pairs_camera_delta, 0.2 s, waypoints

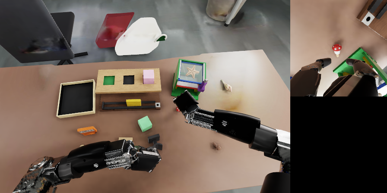R 164 45 663, 12 8 99, -54 -83 14, 32, tips 15 23 149, 1 75 146, -6 34 79, -21 38 75, -39 42 75. L 11 217 568, 35 0 94, 79 54 -29, 30, tips -46 17 140, -33 71 136, -20 31 71, -5 35 68, 12 40 69. Camera 667, 0 -46 -89

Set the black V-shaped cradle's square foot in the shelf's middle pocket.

R: position x=+0 y=+1 z=+1 rotation rx=-0.7 ry=+0.1 rz=+0.3 grip=+7 thumb thumb_x=+0 thumb_y=+1 thumb_z=+0 index index_x=+0 index_y=-1 index_z=+0 middle middle_x=+0 middle_y=+0 middle_z=+0 | L: position x=+23 y=-4 z=+34 rotation rx=+0.0 ry=+0.5 rz=-0.1 grip=-2 little little_x=+0 little_y=+0 little_z=+0
